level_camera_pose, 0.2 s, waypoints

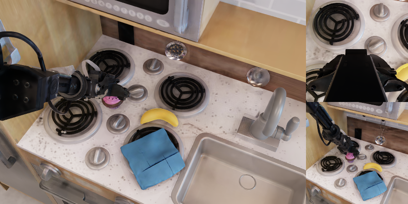R -93 641 478, 16 81 56, 97 -2 -26, 43. Camera 688, 0 82 57, 100 0 0
R477660370516581556597498474043

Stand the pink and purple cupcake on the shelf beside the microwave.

R477658369516581556597498474036
